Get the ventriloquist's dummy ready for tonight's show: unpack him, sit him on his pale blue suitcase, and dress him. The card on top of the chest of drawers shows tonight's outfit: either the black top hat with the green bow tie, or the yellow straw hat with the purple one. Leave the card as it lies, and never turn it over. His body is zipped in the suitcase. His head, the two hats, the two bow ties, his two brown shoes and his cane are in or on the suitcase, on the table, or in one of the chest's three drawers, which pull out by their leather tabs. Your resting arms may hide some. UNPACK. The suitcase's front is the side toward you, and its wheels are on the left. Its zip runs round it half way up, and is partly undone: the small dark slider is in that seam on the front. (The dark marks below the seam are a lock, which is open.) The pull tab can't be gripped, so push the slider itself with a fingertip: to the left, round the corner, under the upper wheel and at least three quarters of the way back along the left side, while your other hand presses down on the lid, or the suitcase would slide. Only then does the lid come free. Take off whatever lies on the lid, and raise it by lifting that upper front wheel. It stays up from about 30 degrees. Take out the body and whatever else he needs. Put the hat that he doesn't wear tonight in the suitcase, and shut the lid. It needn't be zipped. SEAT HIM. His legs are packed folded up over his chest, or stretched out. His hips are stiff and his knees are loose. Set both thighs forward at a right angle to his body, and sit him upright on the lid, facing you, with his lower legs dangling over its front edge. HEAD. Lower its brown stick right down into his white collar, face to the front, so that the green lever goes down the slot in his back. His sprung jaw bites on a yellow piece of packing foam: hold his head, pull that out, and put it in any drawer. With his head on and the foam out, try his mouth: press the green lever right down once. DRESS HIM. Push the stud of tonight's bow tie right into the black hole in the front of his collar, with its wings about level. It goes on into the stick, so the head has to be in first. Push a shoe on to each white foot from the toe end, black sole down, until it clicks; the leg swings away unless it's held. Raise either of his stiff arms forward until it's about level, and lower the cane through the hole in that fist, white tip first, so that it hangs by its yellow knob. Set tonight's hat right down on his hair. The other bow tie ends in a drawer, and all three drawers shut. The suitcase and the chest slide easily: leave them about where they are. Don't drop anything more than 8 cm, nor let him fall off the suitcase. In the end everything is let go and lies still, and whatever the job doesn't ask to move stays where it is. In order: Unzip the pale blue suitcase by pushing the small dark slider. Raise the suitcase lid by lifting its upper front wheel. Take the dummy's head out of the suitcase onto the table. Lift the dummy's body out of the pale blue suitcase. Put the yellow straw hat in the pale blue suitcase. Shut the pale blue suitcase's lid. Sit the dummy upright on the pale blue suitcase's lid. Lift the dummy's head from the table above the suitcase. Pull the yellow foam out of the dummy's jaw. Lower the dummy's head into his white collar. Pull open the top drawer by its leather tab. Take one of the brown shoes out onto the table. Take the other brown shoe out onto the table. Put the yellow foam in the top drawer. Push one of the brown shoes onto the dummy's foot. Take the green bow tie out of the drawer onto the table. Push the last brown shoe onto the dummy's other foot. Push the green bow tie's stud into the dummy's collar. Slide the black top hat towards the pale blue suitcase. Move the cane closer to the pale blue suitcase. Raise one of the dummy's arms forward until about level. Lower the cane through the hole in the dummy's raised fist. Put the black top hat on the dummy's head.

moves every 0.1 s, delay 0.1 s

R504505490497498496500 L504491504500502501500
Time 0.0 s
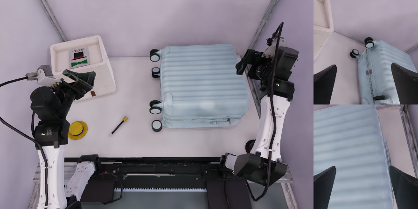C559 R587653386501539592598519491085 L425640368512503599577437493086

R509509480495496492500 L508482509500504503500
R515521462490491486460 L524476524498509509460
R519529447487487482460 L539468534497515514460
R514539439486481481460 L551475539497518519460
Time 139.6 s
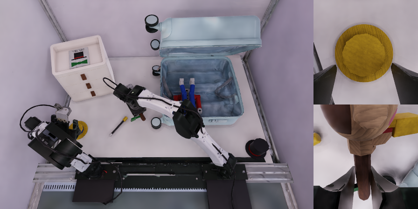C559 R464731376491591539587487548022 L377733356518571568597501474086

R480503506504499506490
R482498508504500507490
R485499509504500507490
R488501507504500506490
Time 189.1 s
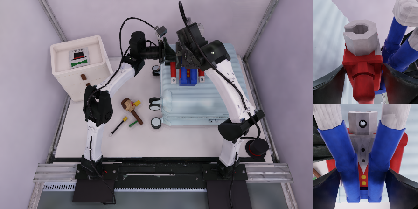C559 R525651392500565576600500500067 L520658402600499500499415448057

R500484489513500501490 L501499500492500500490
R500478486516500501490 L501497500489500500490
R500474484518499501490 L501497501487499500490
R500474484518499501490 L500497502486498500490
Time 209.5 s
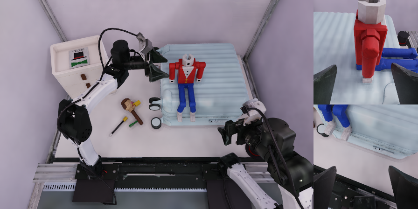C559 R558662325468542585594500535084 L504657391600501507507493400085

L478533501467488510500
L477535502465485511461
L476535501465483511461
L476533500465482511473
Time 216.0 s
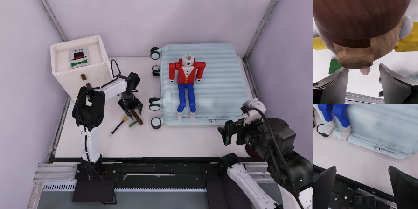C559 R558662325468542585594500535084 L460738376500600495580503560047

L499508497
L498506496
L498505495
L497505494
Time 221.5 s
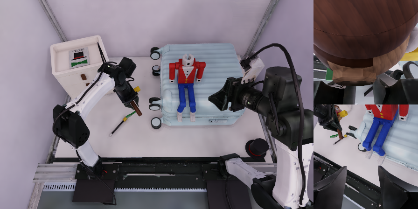C559 R540635340444544571583535543050 L465697367513598515585482550020

R489486491501494507500 L546439472518521484490
R495483485505496506500 L551443474519523482490
R497485487505497505500 L558447476520525481490
R497487490504498504500 L564449479521525479490
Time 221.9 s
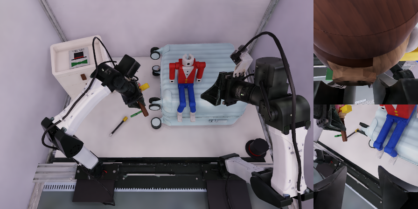C559 R536635341437544564578543546050 L478678356531591527589462526020

R498490494504499503500 L572451482522526477490
R499493498 L578453484522526475490
R499498500 L582456484521525474490
L585458484521525473490
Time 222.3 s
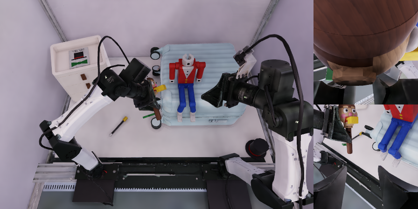C559 R535632339436540565576543548050 L493669348548582530586449501020

R500502501 L588462482520524473490
R501502501 L591465481518524473490
R501502501 L571472489514518478490
R501502501 L549475497511512482490
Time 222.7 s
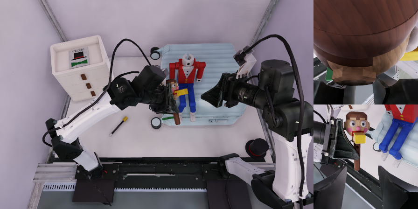C559 R535632339435540565576543549050 L516663339569568526573436475020

R501502501 L529476504508507486490
R501502501 L522477504507505487490
R501502501 L519479504506504489490
R501502501 L518480504506504489490
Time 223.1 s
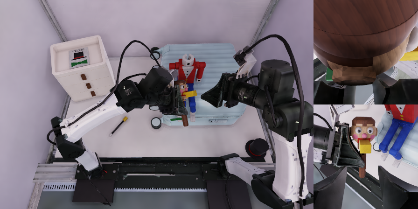C559 R535632339435540565576543549050 L519662339572565526570434471020

R501502501 L517482504506504490490
R500502501 L514484504505503491490
L512488504504502493490
L508492503502501495490
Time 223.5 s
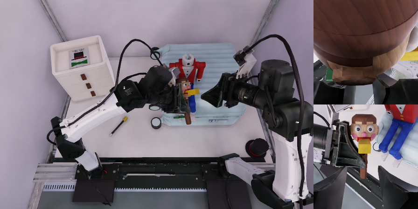C559 R535632339435540565576543549050 L521659339576559526565431467020

R501502501 L505496502
R501502501 L503499501
R501502501
hold
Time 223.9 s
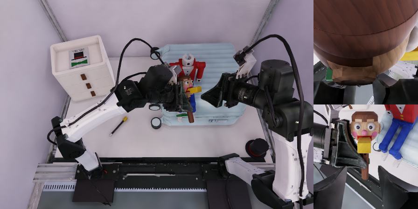C559 R535632339435540565576543549050 L524657340579556526562429465020

L499501500
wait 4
L498501500
L498502500
L498502500
L499502499
L499502499
L499502499
R498501502499499499500 L498502500
R496502505 L499502500
R491504510
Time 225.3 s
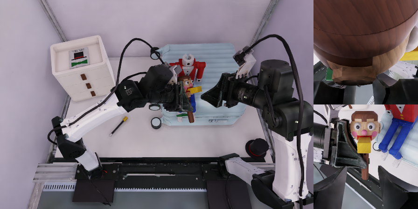C559 R535632339435540565576543549050 L524657340579556526562429465020

R488505514500499498500
R489504514
R489501517
R490499517501502500500
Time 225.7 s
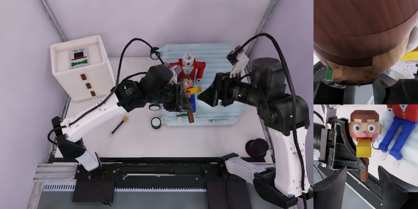C559 R533635342435544563576542549050 L523657340578556526562430465020

R489500516
R492496511
R494496510502501502500
R493495509
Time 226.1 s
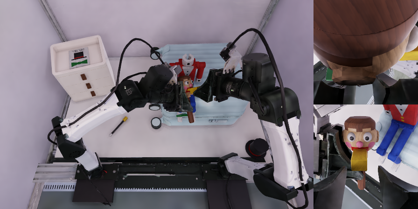C559 R530637346437546562577541548050 L523657340578556526562430465020

R491497509
R490498510
R490498510501500501500
R492497509
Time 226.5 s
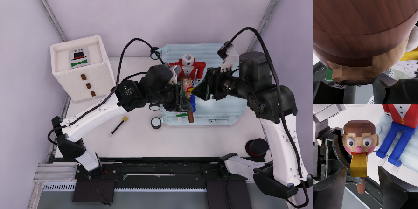C559 R529638348437546562577541548050 L523657340578556526562430465020

R494495506
R496494503
R497493502502500502500
R496493501502500502500
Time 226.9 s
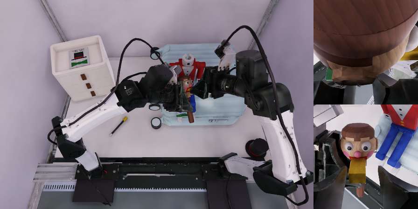C559 R528639350437547562578541548050 L523657340578556526562430465020

R496493501502500502460
R497494501502500502460
R498494501502500502462
R501496502502501500477
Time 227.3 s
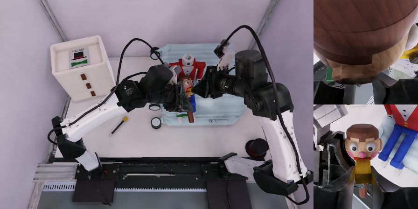C559 R527638349436546561576543548023 L523657340578556526562429466020

R501496502502501500477
R501496502502501500477
R501496502
R501496502
R501496502
R500497502
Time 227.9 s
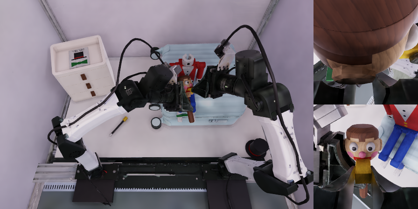C559 R527638349436546562577543548023 L524657340579556527562429466020

R500498502 L499502499
R500498501 L499502499
R500498501 L499502499
L499502499
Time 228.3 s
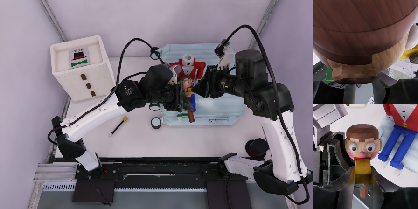C559 R527637350436546562577542548023 L524657340579555527562429466020

L499502498
L499502499
L498502499
L498502499
L499502498
L499502498
L499502499
L498502500
L498502499
L499502499
L499502498
L499502499
L499502499
L498502499
L499501499
L499502499
L499502499
R502497500 L497503500
R503496499 L496504501
R506492497 L495506501
R509489495 L495508499
R512487493 L494511500499500503490
R515486493 L493515501498500504490
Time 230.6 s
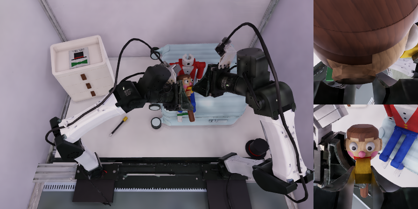C559 R527635349435545561576543549023 L524655340582551527558427463020

R513491494 L491518502497499506490
R512492495 L491519502497499507490
R511494495 L492517501497498507490
R508499492497499499490 L497507503499498503490
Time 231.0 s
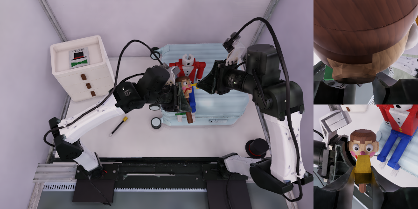C559 R532627349437539567578539549023 L521662339577559524564431466020

R503512490491497498490 L504492507503498497490
R500518488488495498490 L507487508504498495490
R500521485486495498490 L508486508504498494490
R501520482486495498490 L507486508504498494490
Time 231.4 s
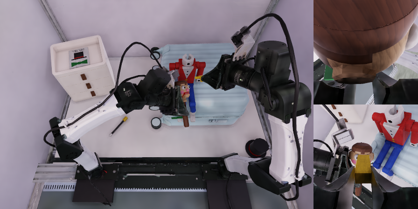C559 R534623351439536571579536550023 L520663338576561523565432467020

R501519480485494499490 L507487507504499495490
R500521481485494499490 L505489506503499496490
R498525483484494499490 L503492505502499497490
R495528483484494499490 L502494504
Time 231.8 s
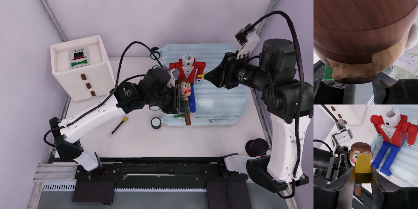C559 R535621350439535572579535550023 L521661339578558524563430466020

R495527483484494499490 L501495503
R495526484484494499490 L501497501
R496526484484495499490 L500498500
R496524485485495500490 L500499500
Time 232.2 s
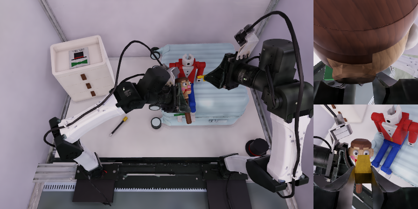C559 R535622350438537570578536551023 L522660340579556526562429465020

R498520487488497500490
R499516490490498500490
R500512492493499499490
R500506494496500499490 L500503500
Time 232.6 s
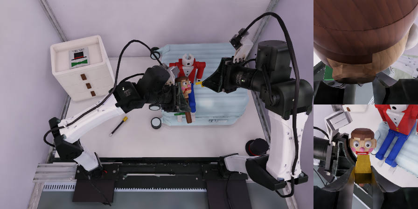C559 R534627347436544563576541549023 L522659340579556526561429465020

R501502497 L500503500
L500503500
R501498501 L500503500
R501497502 L499502499
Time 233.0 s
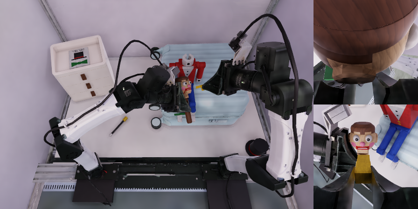C559 R534629346436546561577542548023 L522659340579556526561429465020

R501497502
R501497502
R501497502
R500497502
R500498502
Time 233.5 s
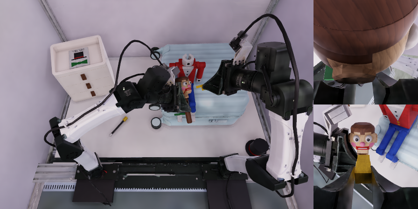C559 R535628346436545562577542548023 L522659340579556526562429465020

R499500502
hold
hold
hold
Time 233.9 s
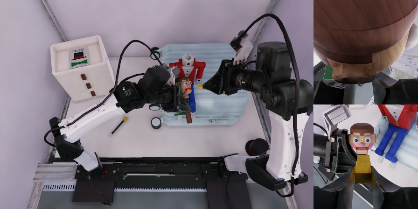C559 R535628346437545563577541548023 L522659340579556526562429465020

hold
hold
hold
hold
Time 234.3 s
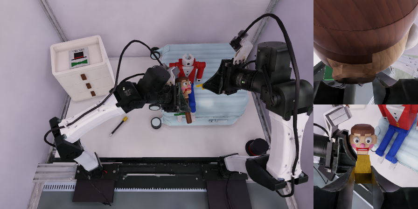C559 R534628346437545563577541548023 L522660340579556526562429465020

hold
hold
hold
hold
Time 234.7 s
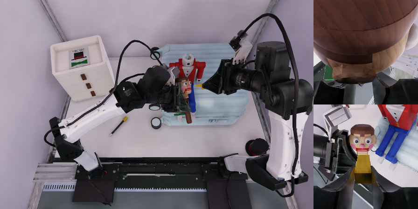C559 R534628346437545563577541548024 L522660340578556526562430465020

L494494506501499500490
L487488512503498500490
L477483521505497500490
L470477526507496499490
L466473526509497499490
R496505501499499500490 L462474523509498499490
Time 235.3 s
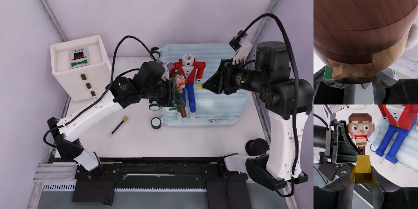C559 R534628346437545563577541548024 L514659350575558533567432468020

R491509503498498499490 L461476521509499500490
R488513504497497498490 L461481520509499501490
R492508504 L473486511507500501490
R487513507498499498490 L473489510507501501490
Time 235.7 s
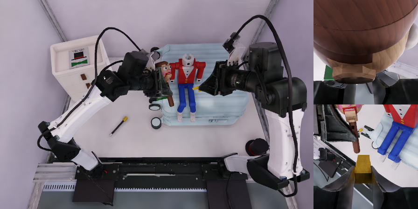C559 R531631346435548559576542550024 L503655358572557540569435468020

R480521510497499497490 L470490510507501502490
R472528511496497496490 L463492514507500503490
R481519510498500497490 L470494511506499502490
R482516511500502497490 L470497507505500503490
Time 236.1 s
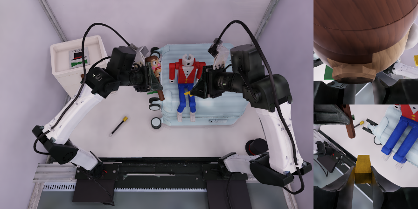C559 R523641347434555551575542552024 L492653365568556547572439467020

R479517512501502497490 L469501506505501504490
R471525511499500496490 L462505509504500506490
R480519510500501497490 L470507507503500505490
R479517512501502497490 L470509504502500506490
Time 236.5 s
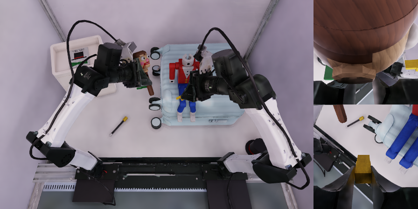C559 R515648348435559547575540553024 L481651370564555554576444467020

R477519513502502496490 L469510502502501506490
R470526511501501495490 L461511503502500506490
R477521510501501496490 L469509503502500505490
R477521511502502496490 L469509500502500505490
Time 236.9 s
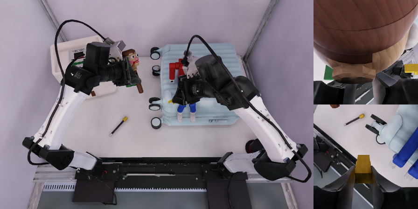C559 R507656349437563546576536555024 L469653373558556558580449469020

R476520511504503497490 L470509498502501506490
R469525509504502497490 L462511498502500507490
R476520509503502497490 L470510499501500505490
R475520511503503497490 L471510496502501505490
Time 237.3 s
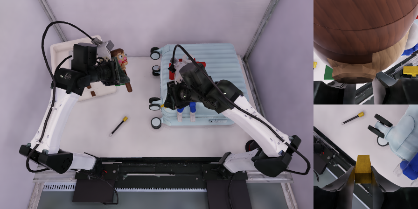C559 R499664349439565545576532556024 L458653374552557563584454471020

R474519511505504498490 L471511493501501506490
R468524508506503497490 L463513493501500507490
R476520507504503497490 L471510494501500505490
R475520509505504498490 L472511492501501505490
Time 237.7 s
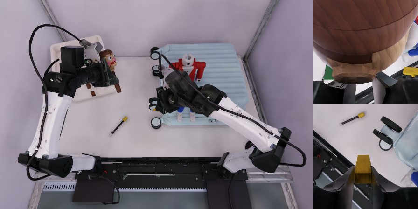C559 R492670349441565547577528558024 L448654374547558567587459473020

R474519509507504498490 L472512489501501505490
R468524506508503498490 L465513488501500506490
R475519506506503498490 L473511490500500505490
R475520507507504498490 L475510487500501505490
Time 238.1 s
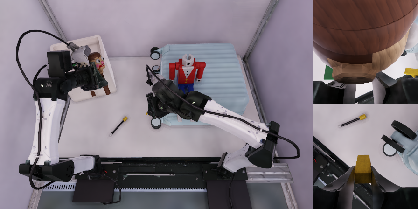C559 R482678348442565549577523560024 L434656372538558572592467479020

R475518506509505499490 L475511485500501506490
R469522503510505499490 L467513482500500506490
R476519503508504499490 L475511486500500505490
R478522504508505499490 L491509490499504502490
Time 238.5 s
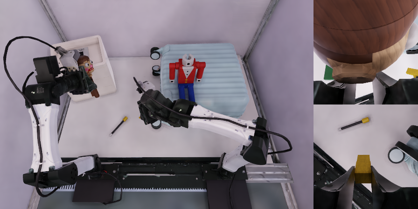C559 R474685346444563553577517561024 L423657368529558576595474484020

R479523504509506500490 L505509495498506500490
R475527500510506500490 L509510498497506498490
R481522500508505499490 L508509499497505498490
R484524500508506499490 L508509499497505498490
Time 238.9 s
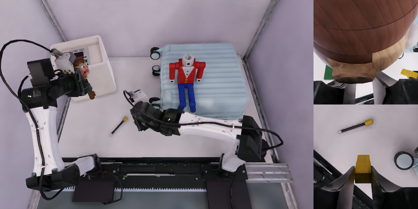C559 R467694344445561557578512562024 L422657368529559576595476482020

R485524501509507500490 L507506499497504498490
R483530497510507501490 L505505500498503498490
R487526498508506500490 L504503500
R488527499509507500490 L502503501
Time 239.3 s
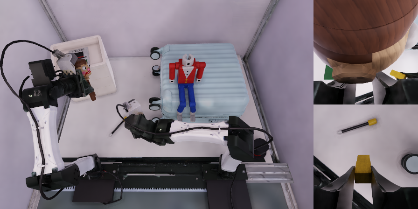C559 R462702341447558562579508561024 L424658367532559574594474479020

R487525502510509502490 L501502501
R483530500512509503490
R489526500509508502490
R489527503510509503490
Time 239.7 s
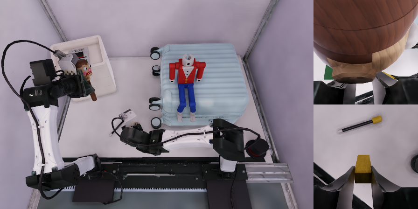C559 R458712338449554567580503559024 L424659367534560573594473479020

R487523506511510505490
R483526506512510507490
R489523504509508504490
R496520506507507503490
